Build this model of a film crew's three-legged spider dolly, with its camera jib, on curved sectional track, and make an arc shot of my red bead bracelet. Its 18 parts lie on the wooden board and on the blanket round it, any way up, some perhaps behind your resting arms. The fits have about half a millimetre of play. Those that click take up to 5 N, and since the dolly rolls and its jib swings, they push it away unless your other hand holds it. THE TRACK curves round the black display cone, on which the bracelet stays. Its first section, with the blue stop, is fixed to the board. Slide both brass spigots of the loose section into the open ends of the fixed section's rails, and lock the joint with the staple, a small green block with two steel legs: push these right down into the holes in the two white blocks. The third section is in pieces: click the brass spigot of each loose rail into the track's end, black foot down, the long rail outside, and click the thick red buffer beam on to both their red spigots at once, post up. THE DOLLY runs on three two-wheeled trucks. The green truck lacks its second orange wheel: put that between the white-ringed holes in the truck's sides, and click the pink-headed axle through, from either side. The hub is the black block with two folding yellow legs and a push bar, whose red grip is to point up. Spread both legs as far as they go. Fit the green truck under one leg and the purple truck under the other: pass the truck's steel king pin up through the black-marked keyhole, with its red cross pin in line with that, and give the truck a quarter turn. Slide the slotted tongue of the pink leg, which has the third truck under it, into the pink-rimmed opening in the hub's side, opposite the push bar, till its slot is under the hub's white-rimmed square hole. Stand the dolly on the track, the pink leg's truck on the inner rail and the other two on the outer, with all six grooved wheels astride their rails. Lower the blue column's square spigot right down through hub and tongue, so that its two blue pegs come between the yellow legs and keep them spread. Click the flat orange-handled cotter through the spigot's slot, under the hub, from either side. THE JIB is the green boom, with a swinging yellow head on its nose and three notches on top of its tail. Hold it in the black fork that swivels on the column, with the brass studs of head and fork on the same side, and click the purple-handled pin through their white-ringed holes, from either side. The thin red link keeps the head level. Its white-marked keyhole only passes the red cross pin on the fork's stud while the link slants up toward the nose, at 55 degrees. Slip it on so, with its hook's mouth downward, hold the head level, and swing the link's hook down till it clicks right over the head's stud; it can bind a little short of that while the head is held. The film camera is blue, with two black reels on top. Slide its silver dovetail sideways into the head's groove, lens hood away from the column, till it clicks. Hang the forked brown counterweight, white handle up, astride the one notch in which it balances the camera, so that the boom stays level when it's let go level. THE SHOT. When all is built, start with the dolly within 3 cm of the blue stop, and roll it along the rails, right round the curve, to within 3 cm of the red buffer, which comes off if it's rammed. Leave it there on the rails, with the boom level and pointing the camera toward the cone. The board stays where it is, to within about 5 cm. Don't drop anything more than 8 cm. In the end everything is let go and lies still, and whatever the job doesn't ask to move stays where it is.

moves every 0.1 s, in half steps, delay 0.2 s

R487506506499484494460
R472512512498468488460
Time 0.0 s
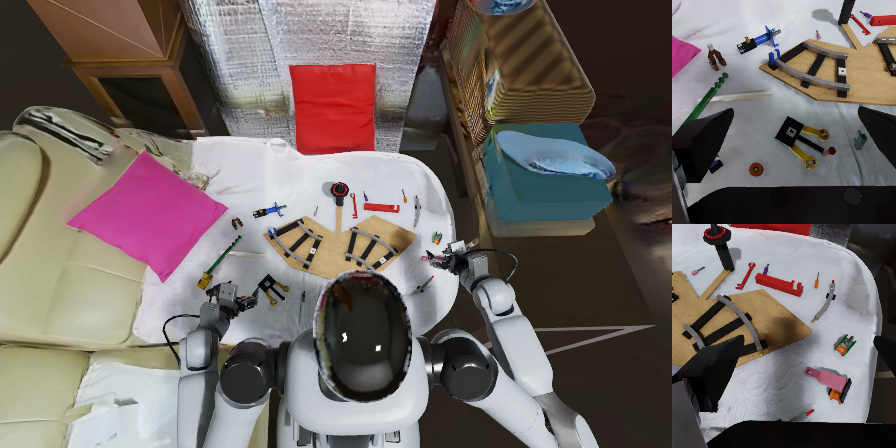C562 R591779375477559577596500529099e631731231 L427783344520558579597498477099e430736197

R471518516496464485460e576422572
R471520516496464485474e573416580
R472524512496464485486
R474524512496464485494
R474526514496464485500e543420600
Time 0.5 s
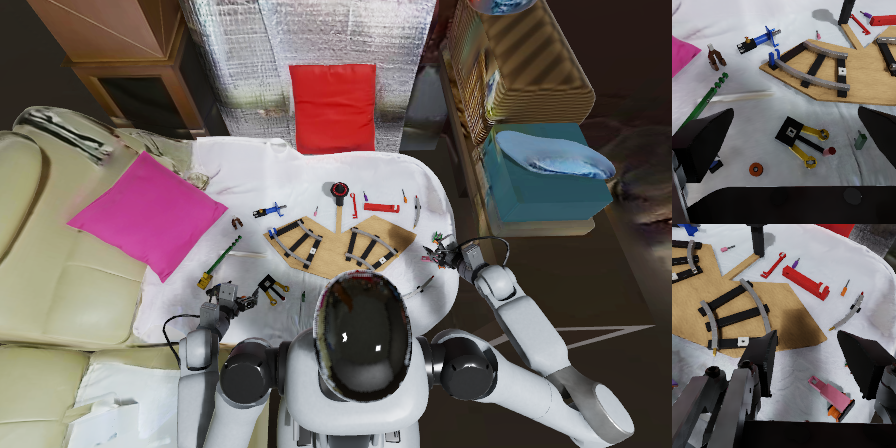C562 R582782378461564566582490557045e643717246 L427783344520558579597498477099e430736197

R473526516496464485500e539402613
R474532512494464485500
R476534512497464483500
R473532516496462485500
R466526523498464490500
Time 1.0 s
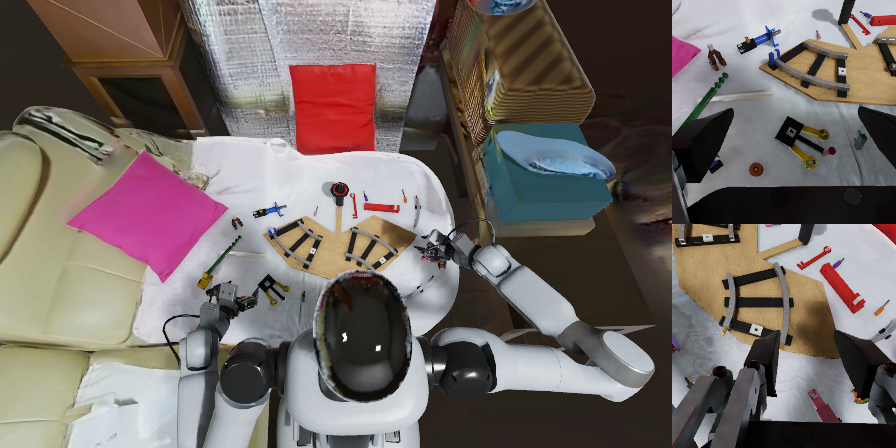C562 R574789381450573547552482583044e649709269 L427783344520558579597498477099e430736197

R472524526498466488500
R470526522498466488500
R468524521498466488500
R471526520498464488500
R469528519498464488500
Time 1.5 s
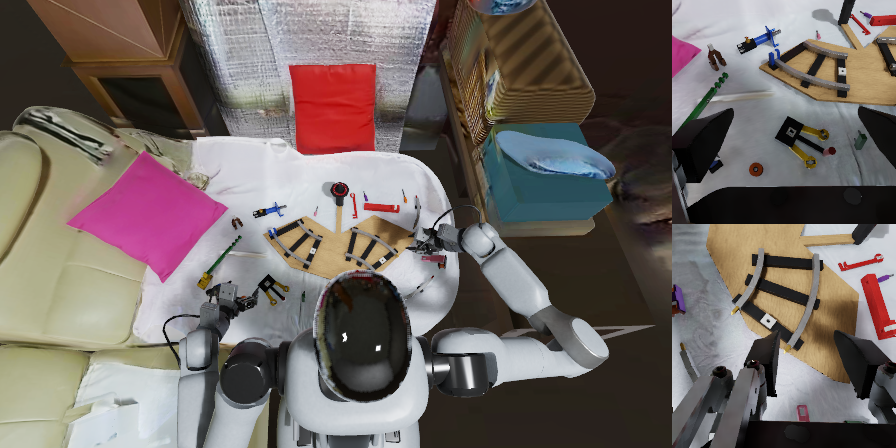C562 R566796385447580528520480596044e642727283 L427783344520558579597498477099e430736197

R471532520498466486500
R469532517496464485500
R471532518496464487500
R471532520498464488500
R473536518496464485500
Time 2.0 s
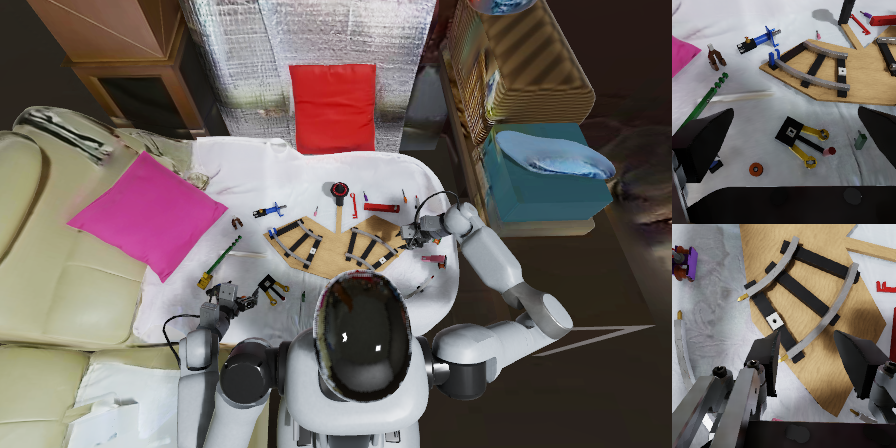C562 R557804389451587509484481597044e632734302 L427783344520558579597498477099e430736197

R471536518496464485500e457490580
R471534518496466485500e459480579
R477538517496464485500
R473540516496464485500
R475542516496466485500
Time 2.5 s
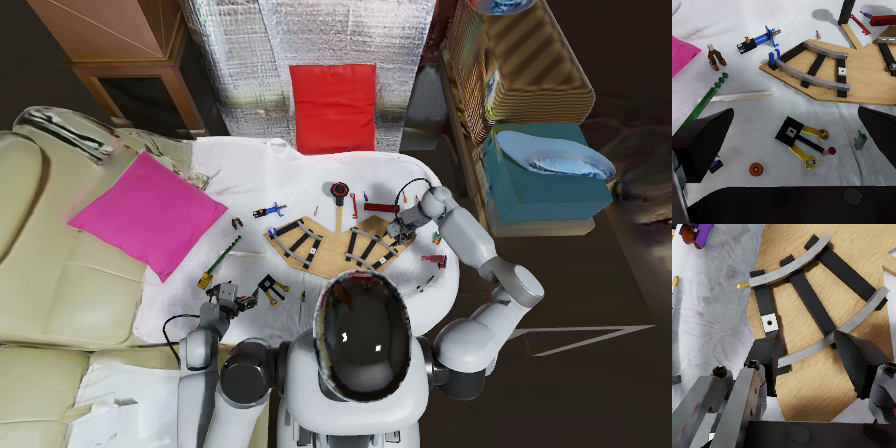C562 R550811393461592493454487588044e621733319 L427783344520558579597498477099e430736197

R473544516496464485500e438474571
R477542515496468485500e443466568
R488536514498474486500
R490530511500478490500
R497518506499488494500
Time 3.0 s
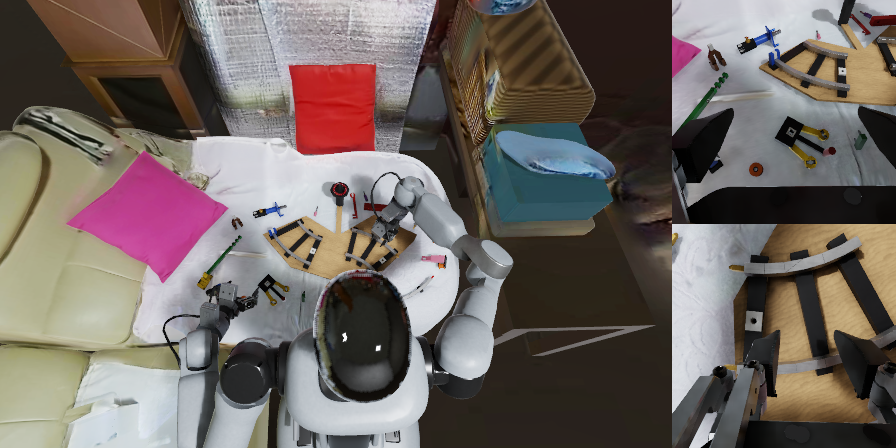C562 R543821397475595482429495570044e606730334 L427783344520558579597498477099e430736197

R499514506499492494500e480470527
R499516506499490494500e479464531
R499516506499488494500
R499514504499490496500
R497512506499490496500
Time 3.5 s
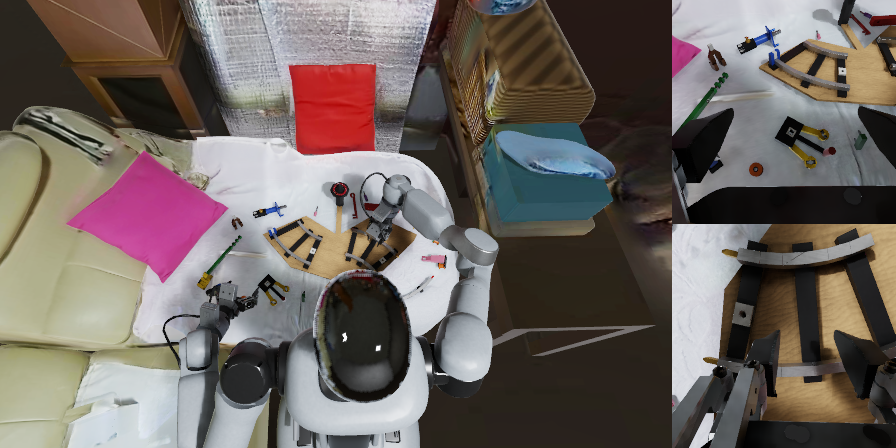C562 R540825398482596478421499561044e597726342 L427783344520558579597498477099e430736197

R497512506499490494500e472478522
R495512505499492494500e472474522
R505508507501494494500
R506504503
R504502501
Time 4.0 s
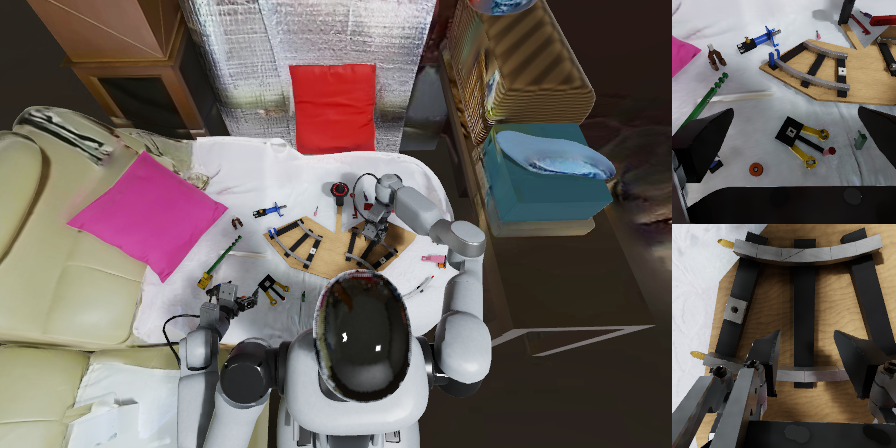C562 R539827399487596476417502555044e592723345 L427783344520558579597498477099e430736197

hold
hold
R504500501
hold
hold
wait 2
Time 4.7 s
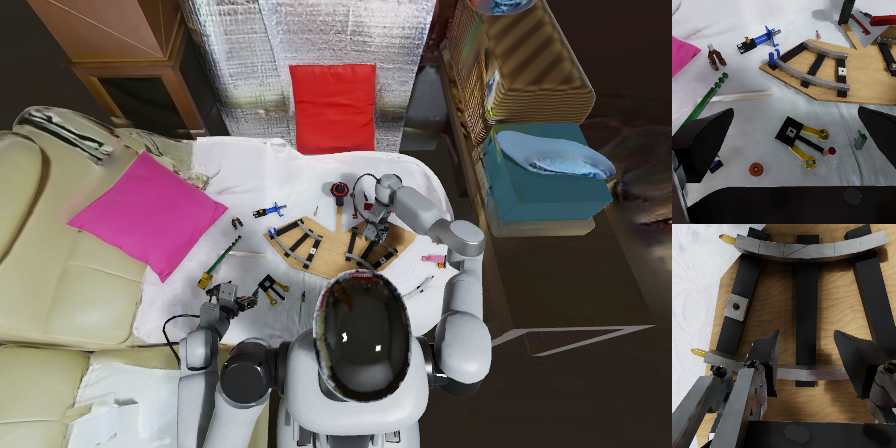C562 R539827399487596477417502555044e594723344 L427783344520558579597498477099e430736197

R499498494499516504500
R496494487499532506500
R497494481499538508500
R489492478499536508500
R489494478499536508500e550490477
R489494480499536508500e548490477
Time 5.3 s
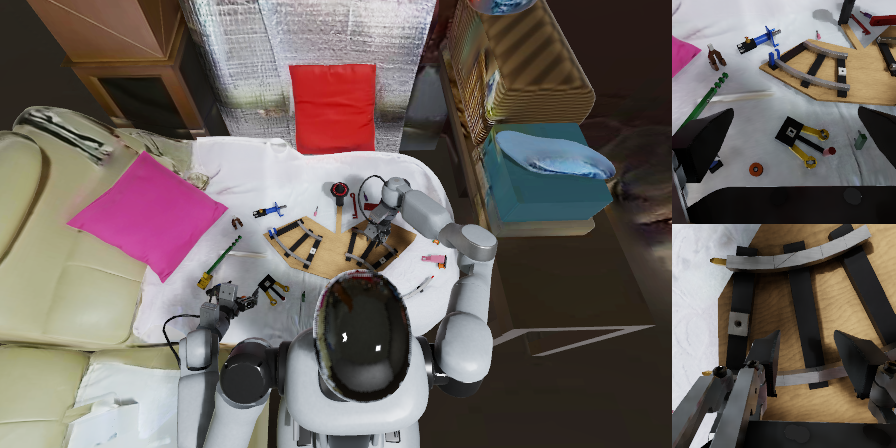C562 R539826396478596481434500575044e601724340 L427783344520558579597498477099e430736197

R499498480499534506500
R493498477499534508500
R492498476499536508500
R489496478499536508500
R491496478499536508500
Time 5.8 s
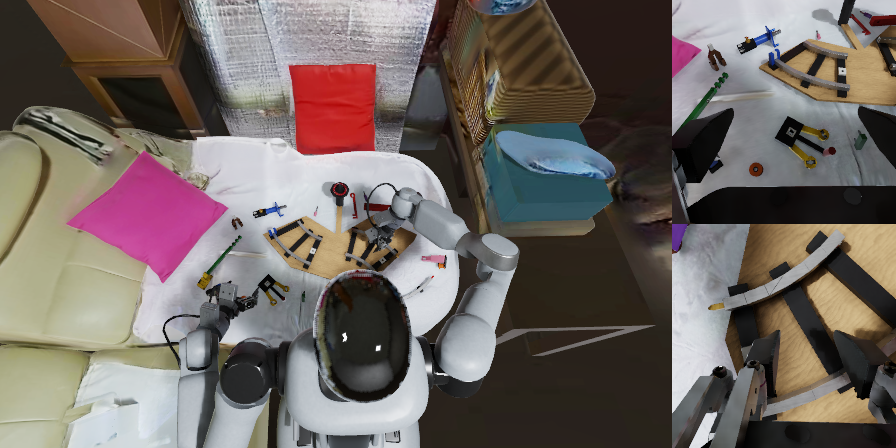C562 R538826392467594490463497593044e613724333 L427783344520558579597498477099e430736197

R491496478499536508500
R491498478499536508500
R489498478499534508500
R491498478499536508500
R491498478499536508500
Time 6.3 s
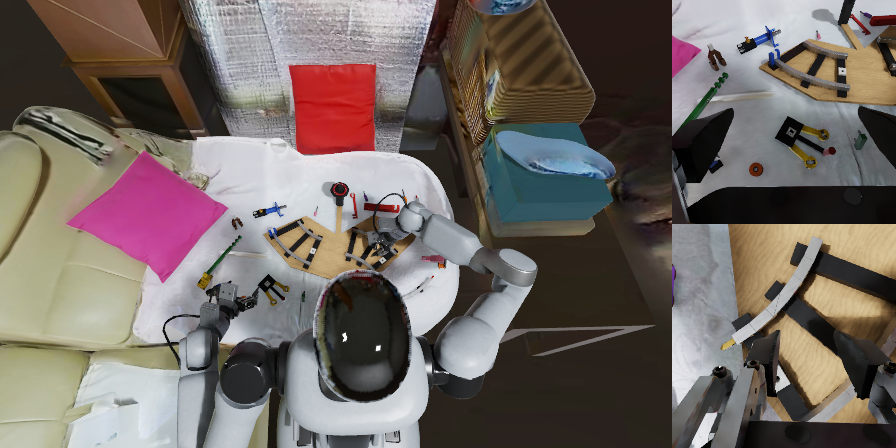C562 R537825388460592502497496600044e623727322 L427783344520558579597498477099e430736197

R492500476499536508500
R491498478499536508500
R491500478499536508500
R491500478499536508500
R491502478499532508500
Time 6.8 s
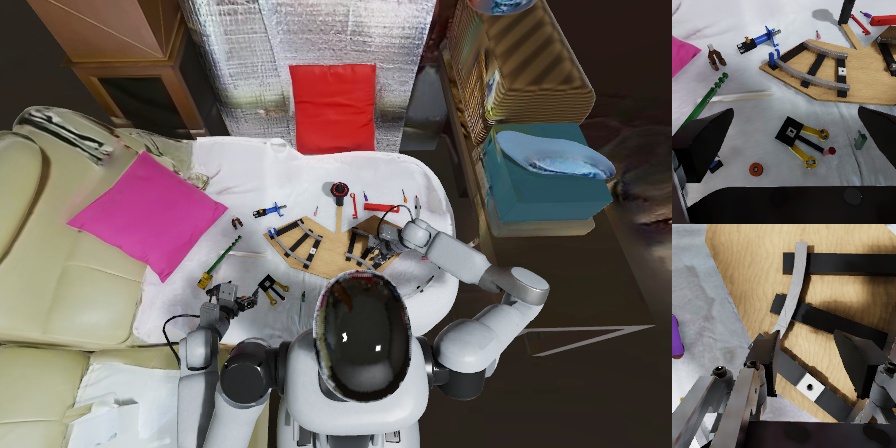C562 R536826384458589517531497595044e628731312 L427783344520558579597498477099e430736197

R493502481499530506500
R496502485499524504500e514478500
R498504484500520502500
R495504483499526506500
R495506481497522506500
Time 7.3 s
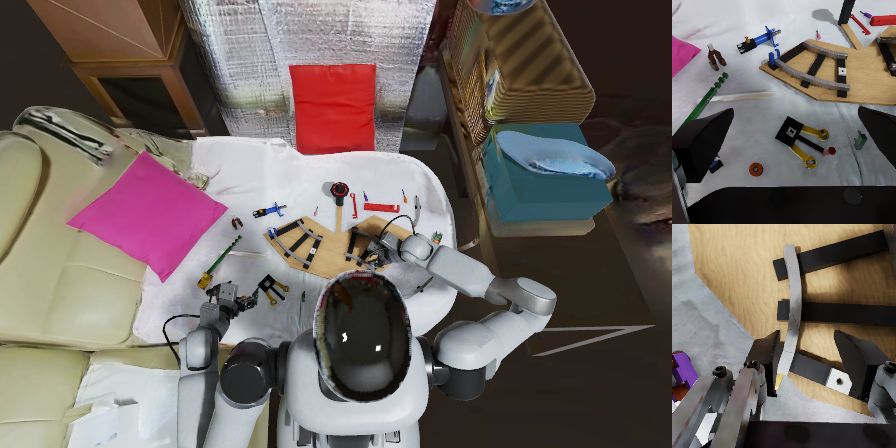C562 R535826381460587529557499582044e632732306 L427783344520558579597498477099e430736197

R496502489498510502500
Re503490507
hold
hold
hold
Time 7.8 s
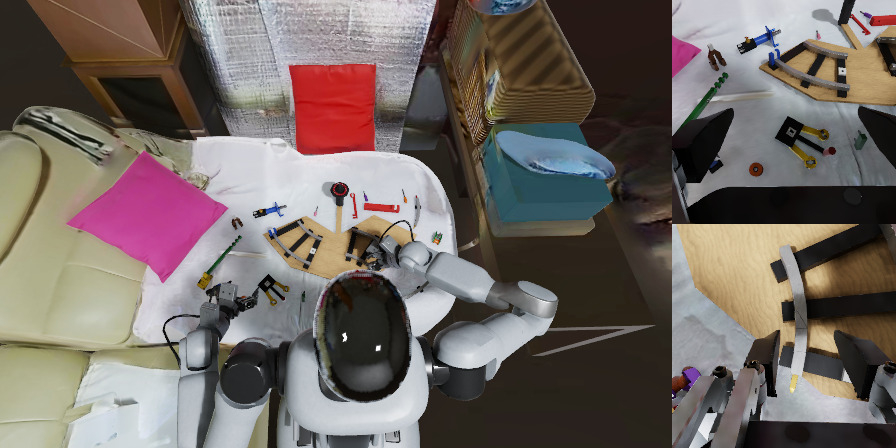C562 R535827379461587530563501578044e632732304 L427783344520558579597498477099e430736197

hold
hold
R496518501500500500483
R493532503500500500483
R494538501500500500488
R498528500e495490521
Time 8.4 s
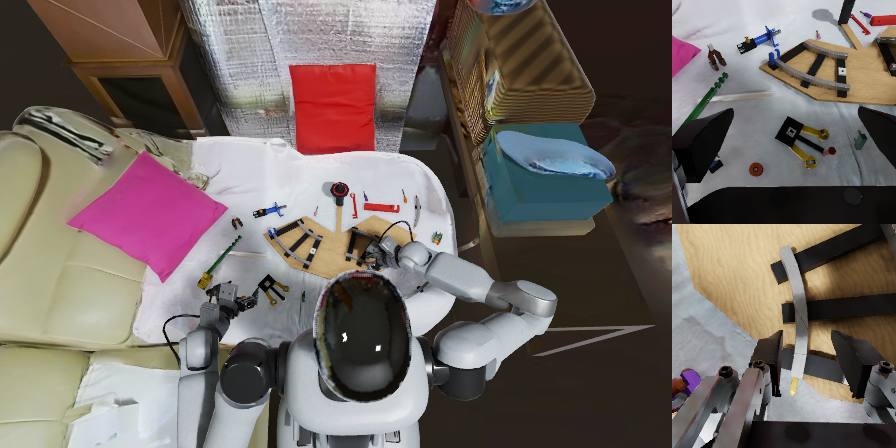C562 R533829380461587531563501578031e631732305 L427783344520558579597498477099e430736197

R498522500e496482528
R499520504
R497520504
R495516503
R497516506e492488523
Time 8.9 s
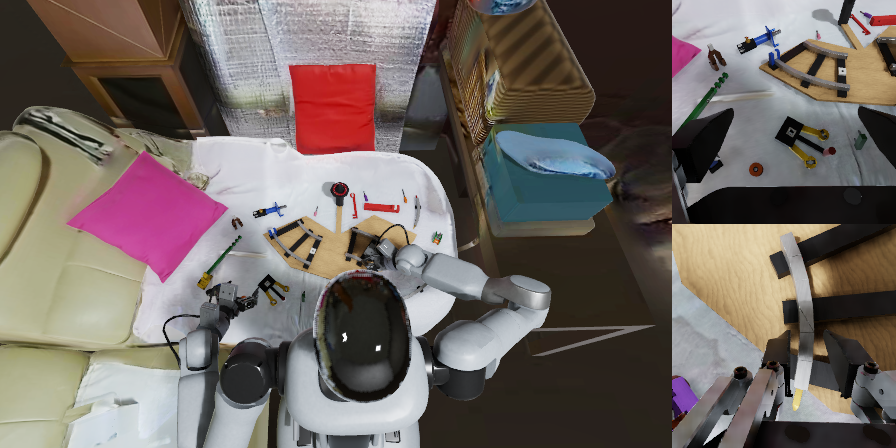C562 R532834380461587531563501578028e630732309 L427783344520558579597498477099e430736197

R495518503e492486527
R499514504
R502508502500500498472
R502502502500500498472
R500500500500500500482
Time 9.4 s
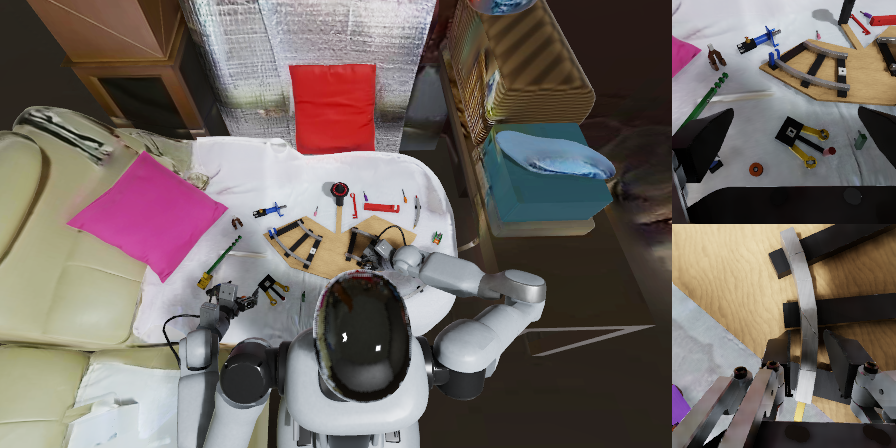C562 R531837381461587531563501578018e628731313 L427783344520558579597498477099e430736197

R498500500500500500488
R498502500500500500488
R500502500500500500488
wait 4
R498486500
R498472500
R498476502
R496482510e503486509
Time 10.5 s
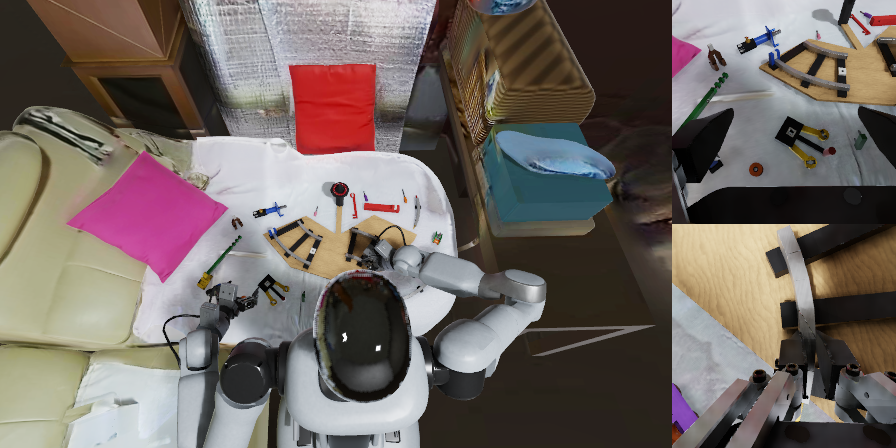C562 R532836380462588530563501578012e628730313 L427783344520558579597498477099e430736197

R499490508e501488508
R499492506
R497494504
R497494504
R497496504
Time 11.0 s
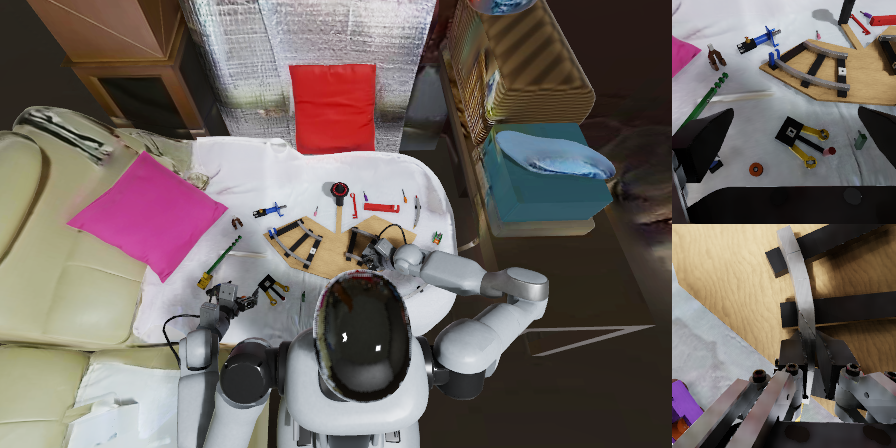C562 R532834381462587531563500578012e629728314 L427783344520558579597498477099e429736197

R497496504
R497496504
R499496504
R499496504
R498496502
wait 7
R496482497505484497490 L523492506503514509460
R491466491509470493490 L547484509504528515460
R488458484511466494490 L561480509503536517460
R489462478511464494490 L559482509505536519468e426470523
R489464478511464492490e509450522 L559486509505536519480e425470529
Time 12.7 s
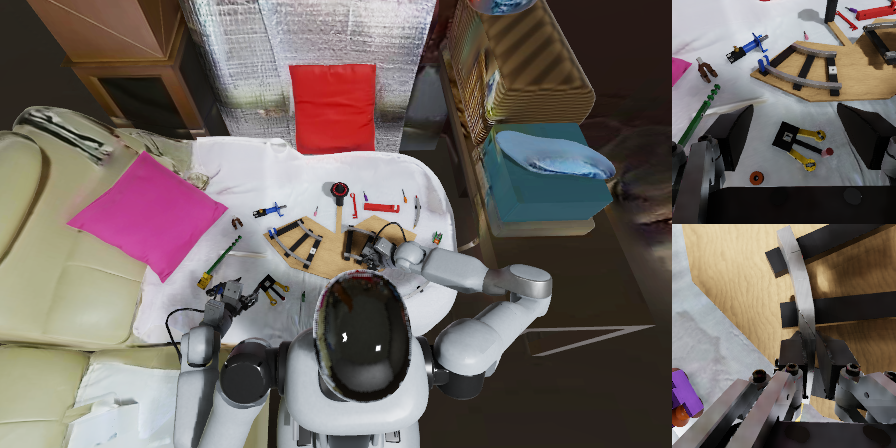C562 R530828380460587529549494587012e630723315 L434781346527559576592507461058e422734199

R489462482511466492490e504448525 L559490509503536519490
R489464482511464492490 L559492509503536517500
R491470480511464492490 L559494511505534517500
R491472480511466494490 L559496511505534517500
R491472480511466494490 L561494511505536517500
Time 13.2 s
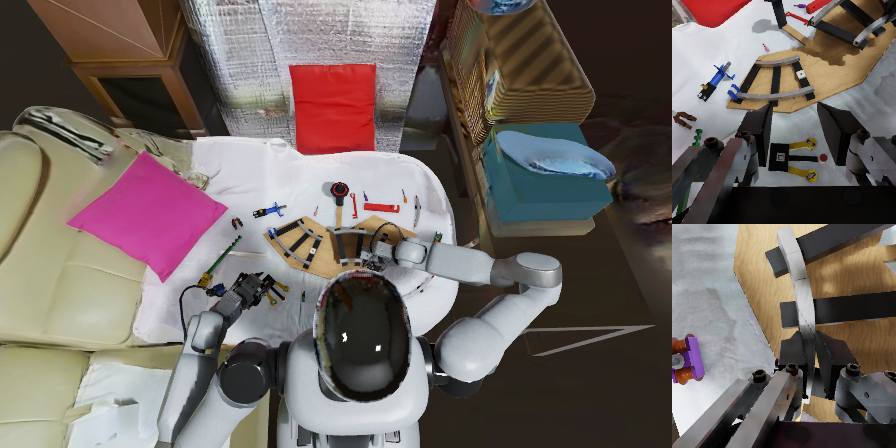C562 R528818375457587525516480597012e632712319 L450779348541562567571525434039e402728211

R491472480511466492490 L559494511505536519500
R491470482511464492490 L557496509505536519500
R489470482511464492490 L557500509505536519500
R491472482511466492490 L557502511505534517500
R489474480511466492490 L555504513505534517500
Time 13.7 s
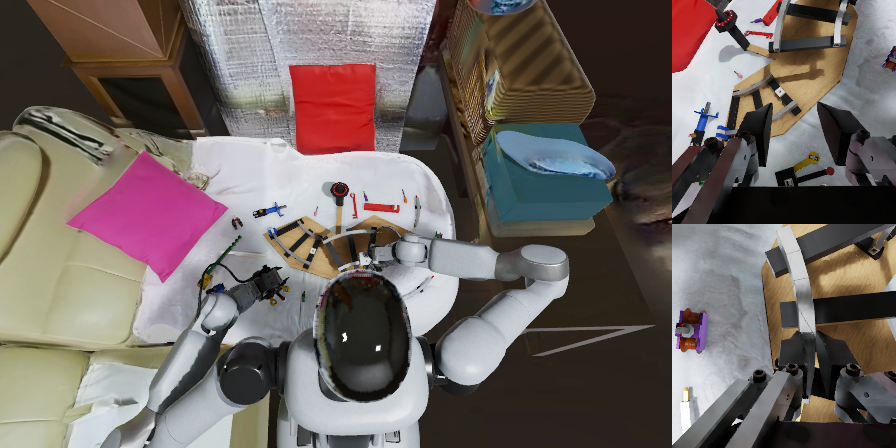C562 R525811371455587521483469594012e632705322 L465778351550567555541538417039e385722232

R489476480511464492490 L553506512505534519500e436440628
R489476482511464492490 L553506512505534519500e444430639
R491476482511466494490 L551506510505534519500
R491476482511466494490 L551508512505534519500
R493478483511466492490 L554508515505534519500
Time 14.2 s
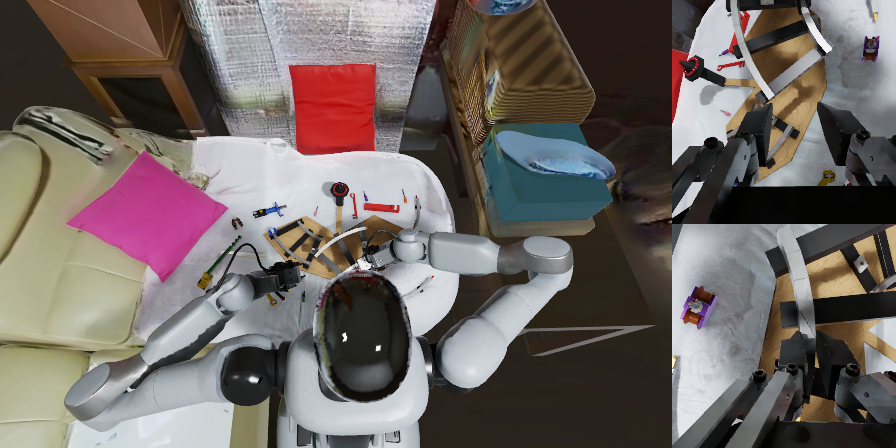C562 R523804368455588517456462581012e631699324 L477779353553573543510545411039e375718257

R491478482511466492490 L558510517505534517500
R491478482511466492490 L554512516506532515500
R496488489507480495490 L533508511503518509500
R495492491507484495490 L527508508503516509500
R497494491507480495490 L529512509502520510500
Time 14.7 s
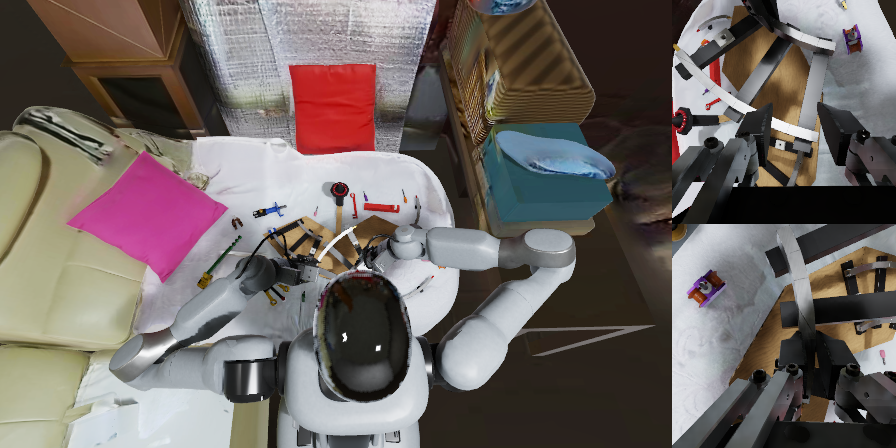C562 R521799364456589513434458562012e630693327 L490782356553579531479548415039e382735275

R494492489505480495490 L533510507503518509500
R499496494505488497490 L519508509503512507500
R497494491507482495490e498500502 L510504502501506504500
R496494487507478495490
R491490491507480495490
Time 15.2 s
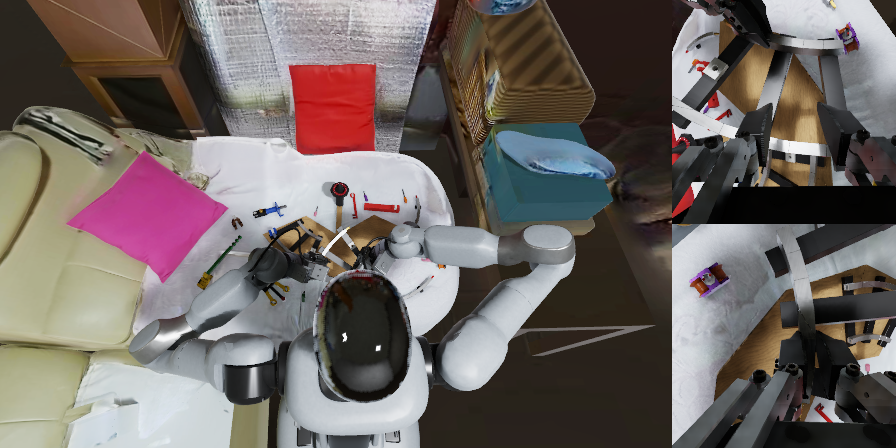C562 R520797362458590511423458548012e629691328 L495784357550582527465548419039e386741284

R497494495505488497490
R497496495505488497490
R499498492505484497490
R496494489507482495490 Le507510497
R497496491507484495490 Le507510497
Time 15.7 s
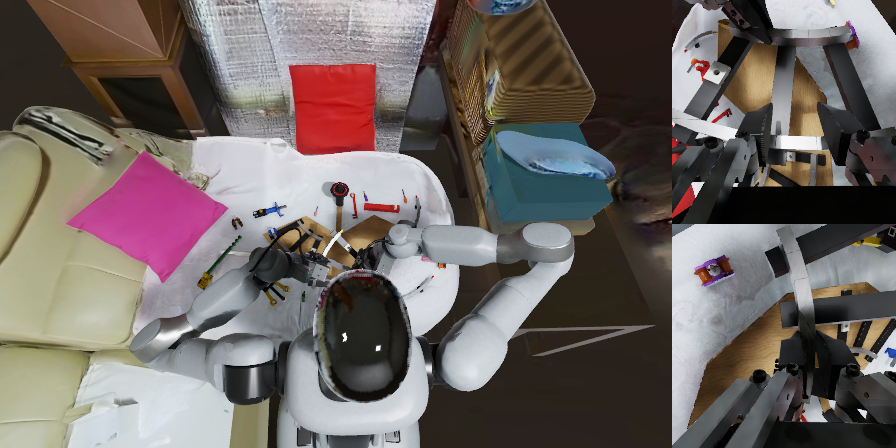C562 R518795360459591510416458534012e628690329 L495784357550582527465548419039e386741284

R497498493502490498490
hold
R504504503
R504504503
R504504503
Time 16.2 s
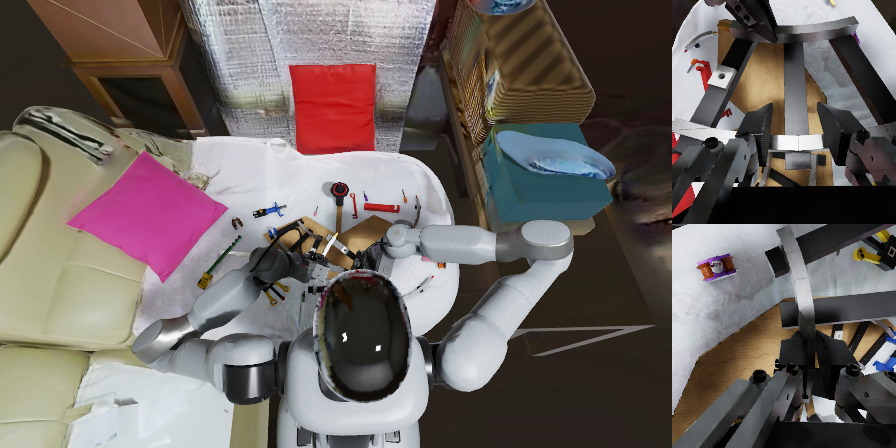C562 R518794359459591509413459526012e627689330 L495784357550582527465548419039e387742284

R504502503
R504502503
R504502503
R504504503
R504504503
R502502502
hold
R502502502
R502502502
R502502502
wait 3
L509512505
L515522508498500500500
L515526506
L507518507498498500500
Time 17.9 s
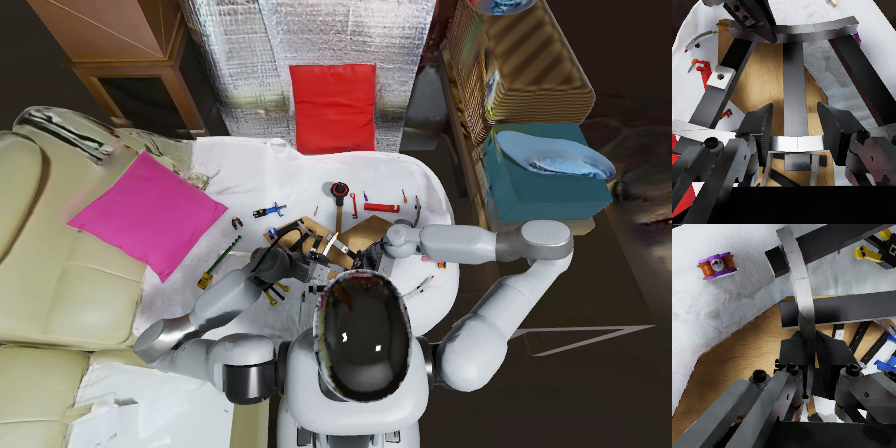C562 R518794359460591509413459526012e627688330 L497786357550582526465547419039e388743285

L507514505
L507514507
L507514505
L507512505
L507512505
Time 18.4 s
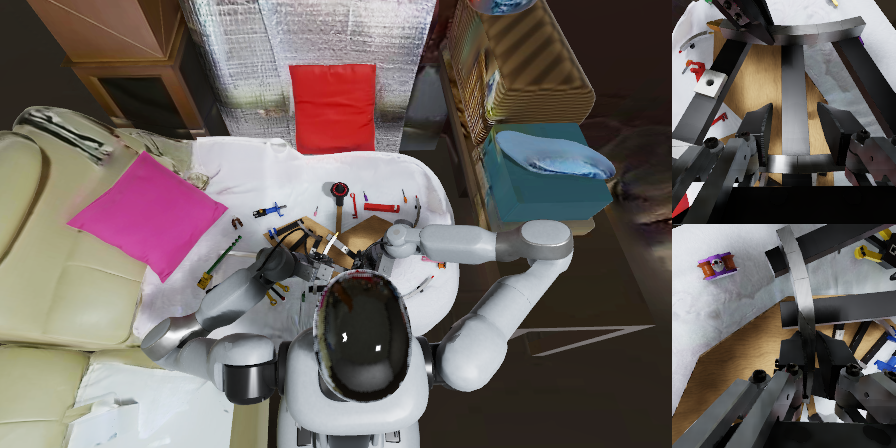C562 R518794359460591509413459526012e627688330 L499790359550583526465547419039e391746286

L507512505
L505508505
L502504502500500500461
L500502502500500500461
L500500502500498500473e505506495
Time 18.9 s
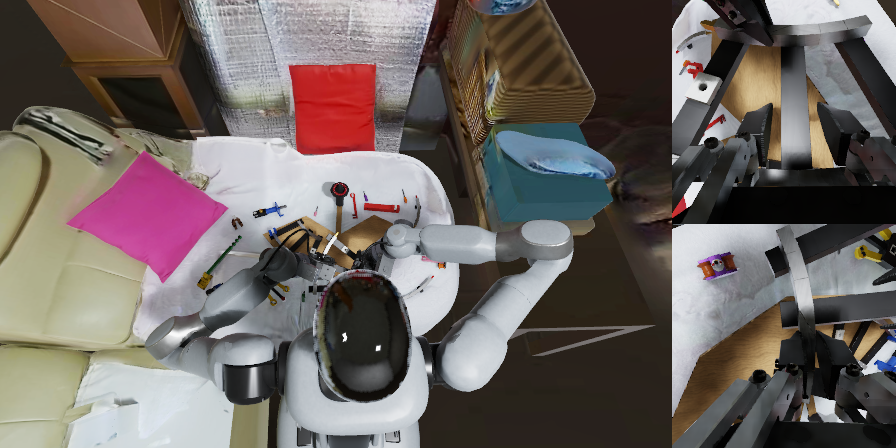C562 R518794359460591509413459526012e627688330 L501792359550583526465546418028e392748286

L500500502500498500479
L500502502500500500479
L498500502500500500479
hold
hold
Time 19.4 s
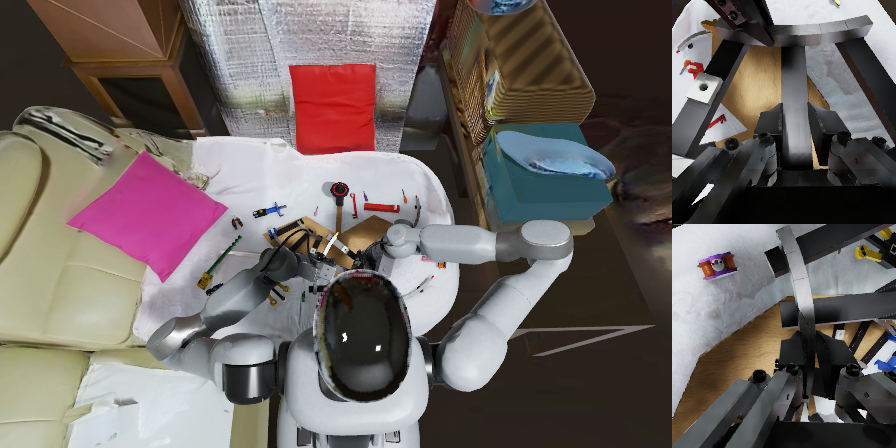C562 R518794360460591509413459526012e627688330 L501792359550582526465547419022e392748286

hold
hold
R500500500500500500514
R500500500500500500514
R500500500500500500512
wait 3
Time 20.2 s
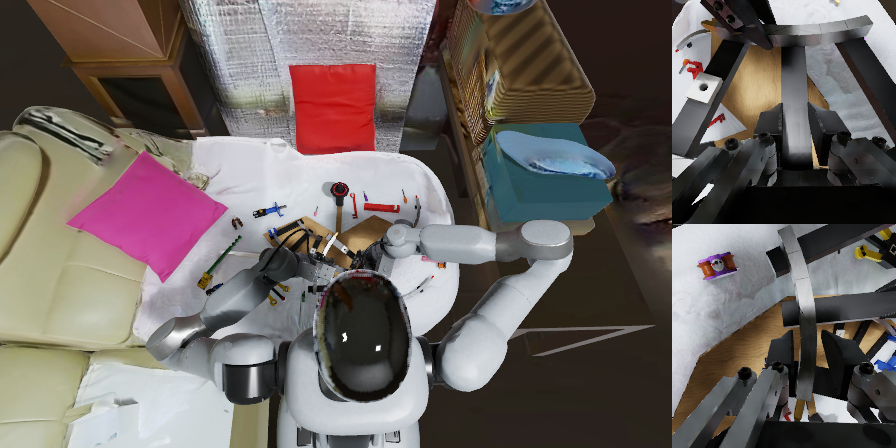C562 R518794360460591509413459526025e628688329 L500793360550583526466546418022e392748286

hold
R510480498
R519460495
R523448495
R521448495
R512468498
R502488498
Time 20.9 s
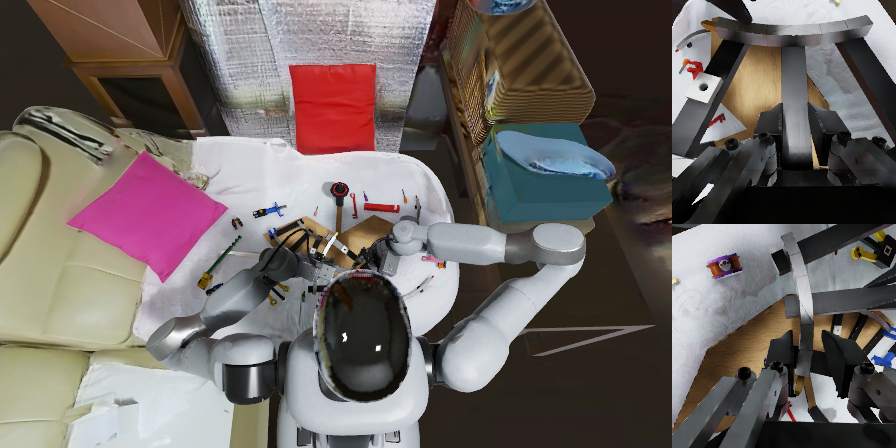C562 R522785359460591509413459527025e631685326 L500793360550583526466546418022e392748286

R501500496
hold
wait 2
R506486499498510502500 L475490494499490496490
R512472500495522505500 L447480488497480491490
R512464502497524508500 L430480483497476491490
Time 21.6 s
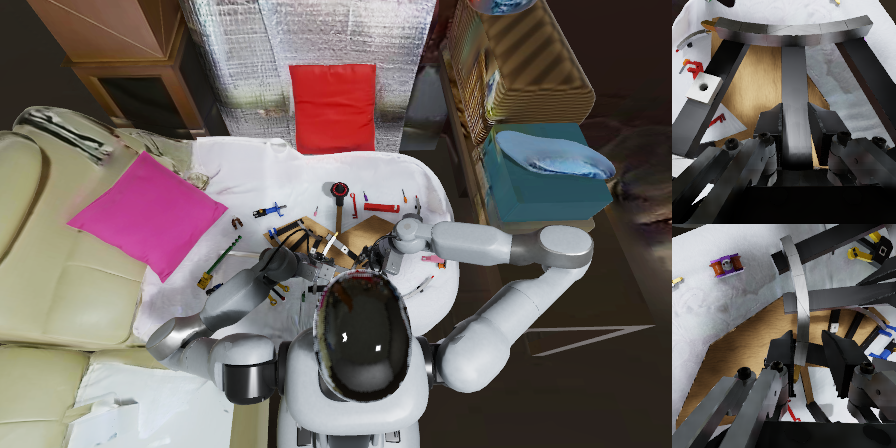C562 R523782358459591510415458532025e634684322 L497791359551581528471547416022e389744281

R512466502497522506500 L432478481497476491490
R512468500495522505500 L432478481495476493490
R510468502495524507500 L434478482497476493490e465434428
R514468502495530509500 L434478484498472490490e467424424
R516470500495534509500 L436478484494468487490
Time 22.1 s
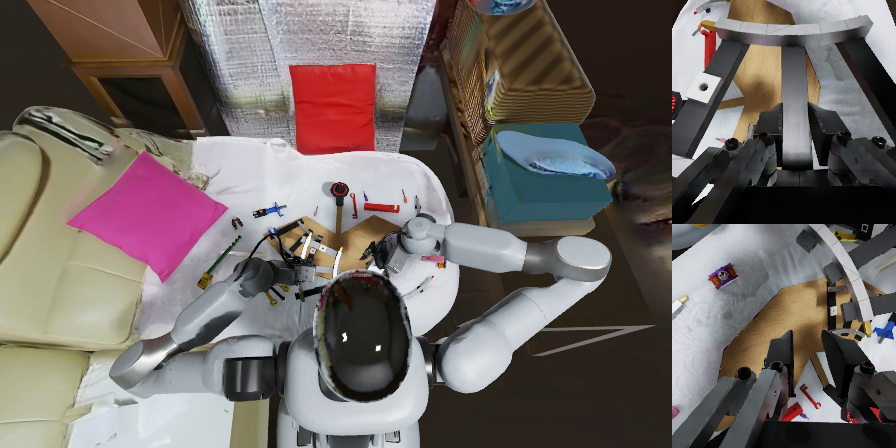C562 R526775359457589515425456550025e639684314 L482785356551578536493546411022e380733266

R516472500494534511500 L452486495494466489490
R516472500494534511500e523520453 L473494502494464489490
R518476503495534509500e521520455 L487496504494464487490
R516478498494534511500 L487492506496466485490
R516484500494534511500 L487492506496466485490e520528463
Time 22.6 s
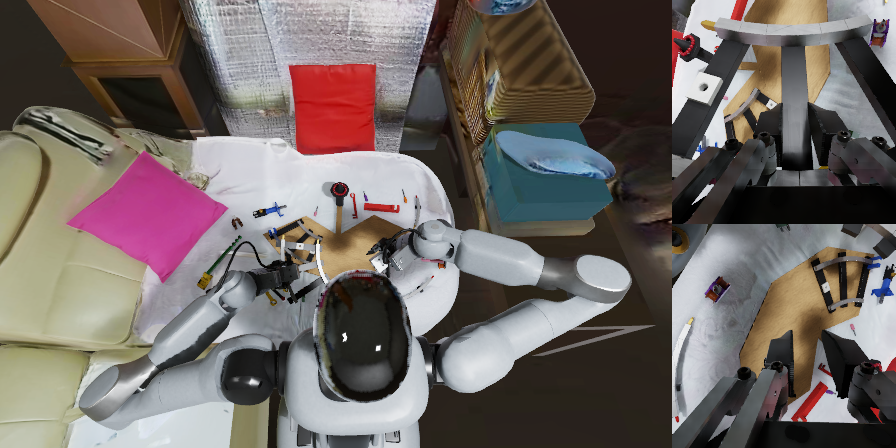C562 R531768359455586523449454573025e644686304 L471782356546575548527540413022e377724252

R516488498494536511500 L485494506494464485490e523530469
R516492498494536511500 L496496510494466485490
R516492498493534509500 L508498515494466487490
R518496499493534509500 L519504519494468489490e448414615
R518496501494534511500 L525510524496466489490e474462615
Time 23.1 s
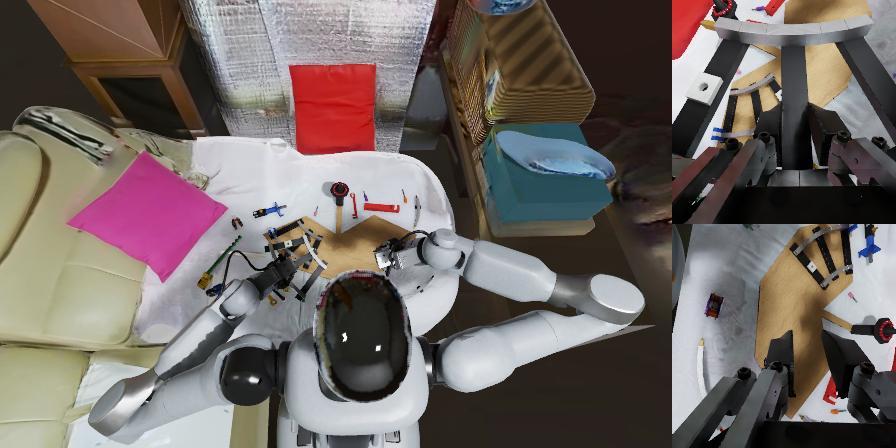C562 R535765359456584533480455587025e648688294 L469780359539571559560529426022e380728251

R518508499492534511500 L528510527496466489490
R518514501493536509500 L534508530496464487490
R518520499493536509500 L538506530496466487490
R523524497493534507500 L534506530496466485490
R517518495496518501500 L536526530498472488490
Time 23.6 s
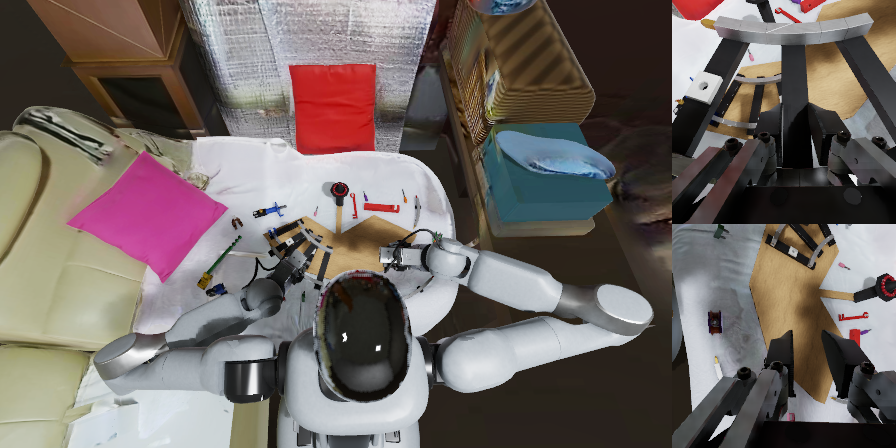C562 R539766361459581542515461591025e649687290 L476782366525570566584518449022e378728274

R507508495 L538548526497478491490e553572547
L526546516495486495490e529532545
L524544518498490498490
Re495476505 L525554522500488498490
Re495472507 L534568515497490495490e538534532
